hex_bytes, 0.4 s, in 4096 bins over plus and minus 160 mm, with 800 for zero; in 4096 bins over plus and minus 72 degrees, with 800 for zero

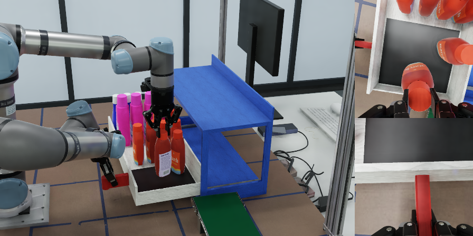R -224 939 1443, 30 95 8, 27 0 -96, 18. L -49 750 1451, 0 100 0, 89 0 45, 32. Camera 1005, 0 43 90, 100 0 0

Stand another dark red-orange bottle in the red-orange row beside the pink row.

8067FE802800800800FFBBEF84C4068057FF626FFE
